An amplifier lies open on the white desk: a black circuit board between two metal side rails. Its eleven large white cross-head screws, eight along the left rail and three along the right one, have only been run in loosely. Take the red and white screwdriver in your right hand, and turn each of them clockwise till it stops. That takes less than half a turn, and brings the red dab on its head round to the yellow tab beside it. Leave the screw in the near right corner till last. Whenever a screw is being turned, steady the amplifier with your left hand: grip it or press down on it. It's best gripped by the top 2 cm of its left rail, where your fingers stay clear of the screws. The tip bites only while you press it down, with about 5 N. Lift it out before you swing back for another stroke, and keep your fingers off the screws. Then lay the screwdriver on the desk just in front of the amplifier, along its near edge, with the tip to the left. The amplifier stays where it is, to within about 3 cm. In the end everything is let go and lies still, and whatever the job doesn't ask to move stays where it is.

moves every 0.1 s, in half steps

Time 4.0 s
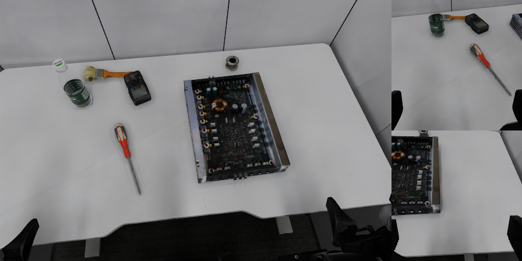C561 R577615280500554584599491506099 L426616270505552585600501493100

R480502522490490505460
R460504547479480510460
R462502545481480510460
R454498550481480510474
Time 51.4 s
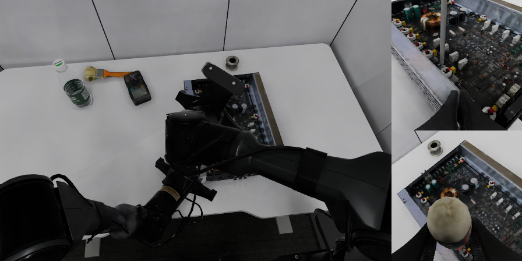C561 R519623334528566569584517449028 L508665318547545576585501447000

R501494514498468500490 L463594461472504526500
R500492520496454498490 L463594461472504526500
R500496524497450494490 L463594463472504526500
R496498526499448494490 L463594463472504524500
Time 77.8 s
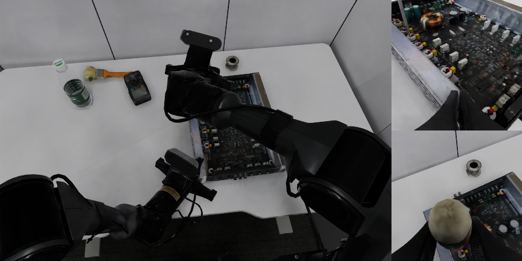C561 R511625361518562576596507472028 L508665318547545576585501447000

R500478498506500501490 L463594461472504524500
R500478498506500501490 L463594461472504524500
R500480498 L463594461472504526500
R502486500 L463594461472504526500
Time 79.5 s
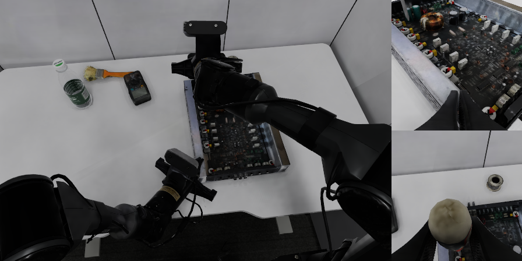C561 R511619363493562578600502507028 L508665318547545576585501447000

R485502509497452494490 L463594461472504526500
R485502507498452496490 L463594463472504526500
R483500507498450496490 L463594463472504526500
R484500505500452496490 L463594461472504524500
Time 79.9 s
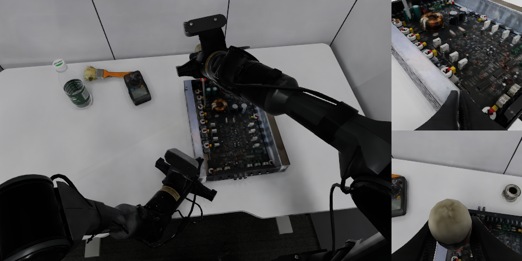C561 R509619364476564573594498533028 L508665318547545576585501447000

R484498503502452496490 L465594461472504524500
R484498503504454498490 L463594461472504526500
R486496503504456498490 L463594461472504526500
R486494501504456498490 L463594461472504526500
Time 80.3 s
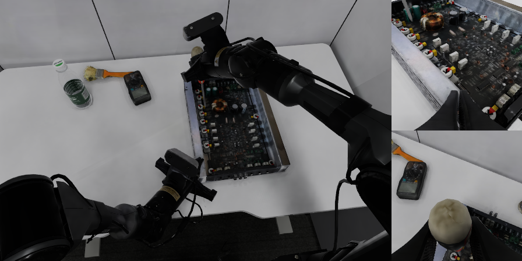C561 R507620363460567563582495557028 L508665318547545576585501447000

R488492503506454499490 L463594461472504524500
R488494501506454499490 L463594461472504524500
R490500501506454501490 L463594461472504526500
R492508499504454498490 L463594461472504526500
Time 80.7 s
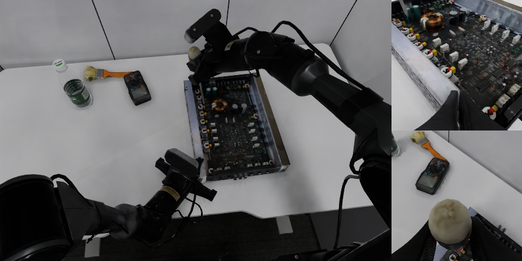C561 R505618362445566551563492577028 L508665318547545576585501447000

R494510499504456498490 L463594463472504526500
R496510498504456498490 L463594463472504524500
R496510498504456498490 L463594461472504524500
R498512496504456500490 L465594461472504526500
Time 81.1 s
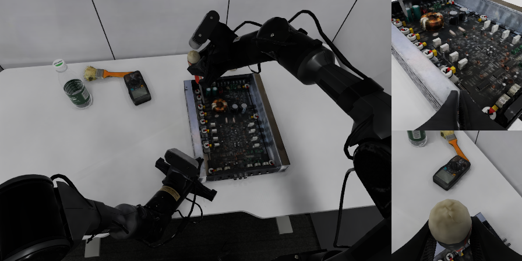C561 R504619360436567537540488591028 L508665318547545576585501447000

R498514496502456500490 L463594461472504526500
R501514494502456502490 L463594461472504526500
R503514494502456504490 L463594461472504524500
R505514492502456504490 L463594461472504524500
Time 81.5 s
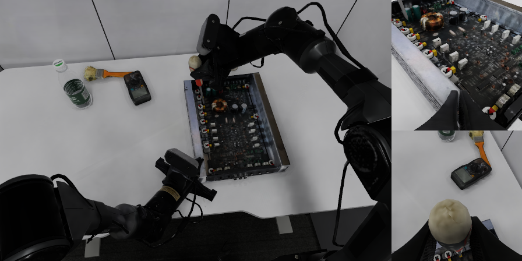C561 R505621358429568520515486598028 L508665318547545576585501447000

R505514492504458504490 L463594461472504526500
R502510496501470506490 L463594463472504526500
R502510496499470506490 L463594463472504526500
R502510496499468508490 L463594461472504524500
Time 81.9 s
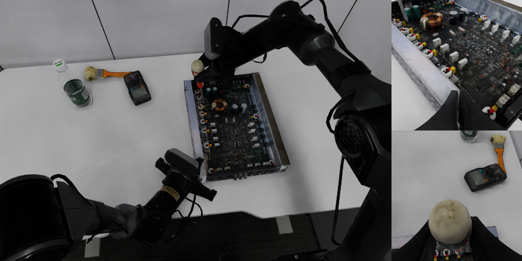C561 R506623356427568507495483598028 L508665318547545576585501447000

R502510498499472508490 L465594461472504524500
R500508500499484508490 L465594461472504526500
R498504504497494508490 L463594461472504526500
R496500506497500508490 L463594461472504526500
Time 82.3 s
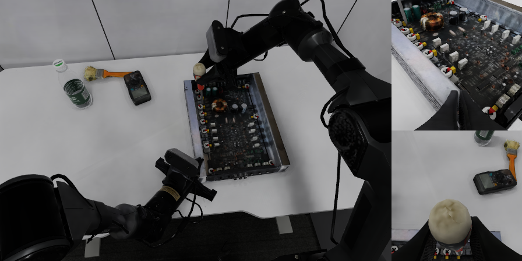C561 R507624355426568500484483597028 L508665318547545576585501447000

R496500506497502508490 L463594461472504524500
R496500506497502508490 L463594463472504524500
R496502506497502506490 L463594463472504526500
R498504504 L463594461472504526500
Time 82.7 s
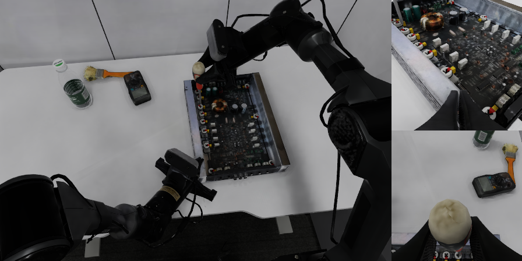C561 R506624356424566500485483597028 L508665318547545576585501447000

L463594461472504526500
L463594461472504524500
L463594461472504524500
L463594461472504526500
R502508502498502500490 L463594461472504526500
R502514504496502500490 L463594461472504526500
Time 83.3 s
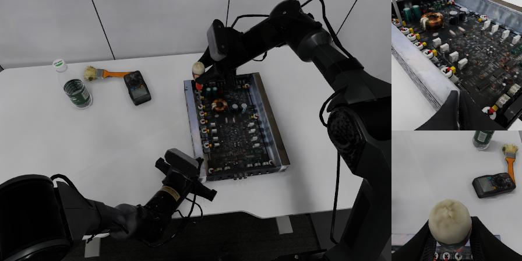C561 R506624356424565500486484598028 L508665318547545576585501447000

R504526502494500497490 L463594461472504524500
R506534501492500495490 L463594461472504524500
R510546497491500491490 L463594461472504526500
R515558491487500489490 L463594461472504526500
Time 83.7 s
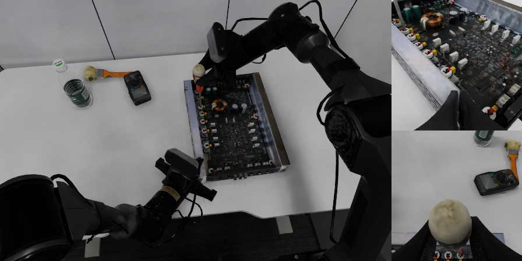C561 R506627356424565499486486598028 L508665318547545576585501447000

R508554497485516489490 L463594463472504526500
R502552502483532488490 L463594463472504524500
R497550506481544490490 L463594461472504524500
R495550508481550490490 L463594461472504526500
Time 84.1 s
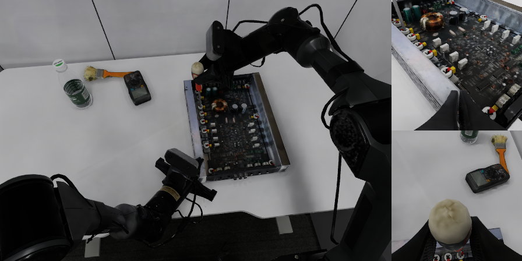C561 R505626358424565509502488599028 L508665318547545576585501447000

R497552508479552490490 L463594461472504526500
R497554510479552490490 L463594461472504526500
R499554508479550490490 L463594461472504524500
R499556506479548490490 L463594461472504524500
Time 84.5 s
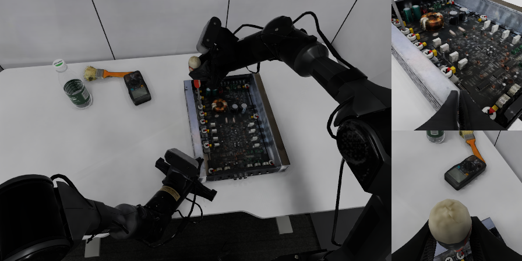C561 R504626363429565527531494595028 L508665318547545576585501447000

R502558502481548490490 L463594461472504526500
R504558500481548492490 L463594461472504526500
R506560499479548492490 L463594461472504526500
R508562499479546492490 L463594463472504524500
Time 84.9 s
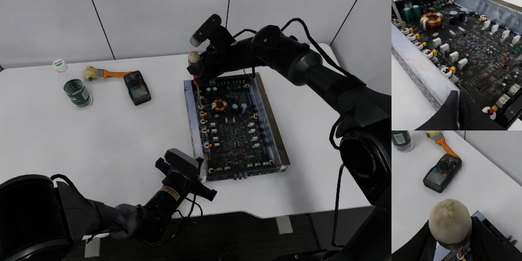C561 R504626366439566544557499582028 L508665318547545576585501447000

R510564495479546492490 L463594463472504524500
R513566493479546492490 L463594461472504526500
R515566491479544492490 L463594461472504526500
R519568490479542490490 L463594461472504526500
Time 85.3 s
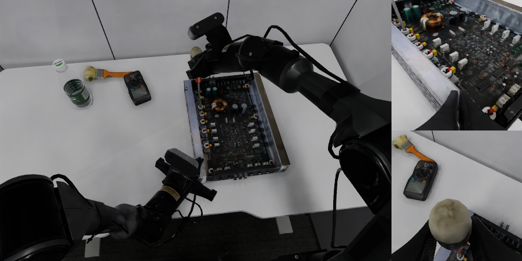C561 R506626370451566557578503563028 L508665318547545576585501447000

R519568488481538490490 L463594461472504524500
R521568486481536490490 L463594461472504524500
R523568484481536490490 L463594461472504526500
R525568484481538490490 L463594461472504526500
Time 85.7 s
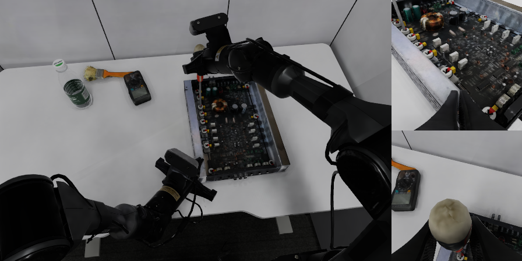C561 R508626371463566565590507544028 L508665318547545576585501447000

R527566484483540490490 L463594461472504526500
R528564482483542490490 L463594461472504524500
R530564482485544491490 L463594461472504524500
R530562482485548493490 L463594461472504526500
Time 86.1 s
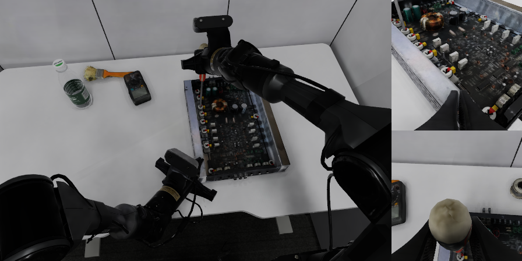C561 R511626372476566571597510523028 L508665318547545576585501447000

R530560480484552495490 L463594463472504526500
R530558478484554495490 L463594463472504526500
R528558476486554495490 L463594461472504524500
R526556474488554495490 L465594461472504524500
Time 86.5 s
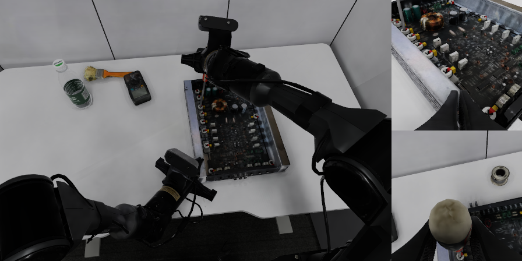C561 R515626371494567574599515495028 L508665318547545576585501447000

R524554472488554495490 L465594461472504526500
R523552470490554495490 L463594461472504526500
R519552467490552495490 L463594461472504526500
R515552465492550495490 L463594463472504524500
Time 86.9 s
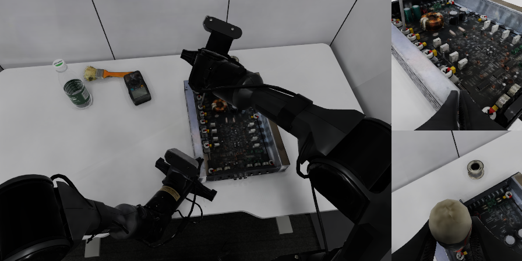C561 R518626369513567573592519466028 L508665318547545576585501447000

R511550463492550495490 L463594461472504524500
R509548461492550495490 L463594461472504526500
R505548460492550495490 L463594461472504526500
R504548458492550495490 L463594461472504526500
